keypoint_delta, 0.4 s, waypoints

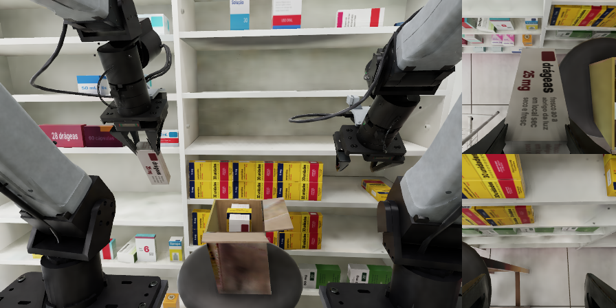R 259 159 536, 2 77 63, 100 2 -6, 68. L -165 111 509, 3 91 42, 100 -1 -5, 36. Camera 368, 0 24 97, 100 1 0

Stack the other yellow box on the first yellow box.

R359461543505557370495551358 L372589514506422592516419597
